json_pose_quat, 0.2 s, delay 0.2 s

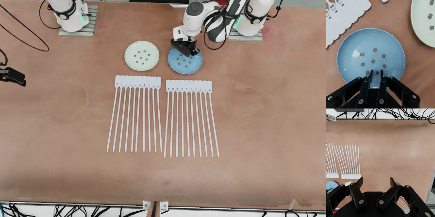R 579 -482 409, -9 0 -100, -3 -100 1, 89. L 188 160 18, -4 1 -100, -63 -77 1, 28. Camera 860 20 1022, -31 1 -95, -2 100 1
{"right": {"position": [0.579, -0.482, 0.409], "rotation": [0.002, 0.999, -0.017, -0.045], "gripper": 0.089}, "left": {"position": [0.188, 0.160, 0.018], "rotation": [0.000, -0.942, 0.336, 0.020], "gripper": 0.028}}

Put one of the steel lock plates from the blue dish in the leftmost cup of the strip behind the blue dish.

{"left": {"position": [0.187, 0.161, 0.017], "rotation": [0.000, -0.940, 0.340, 0.020], "gripper": 0.011}}
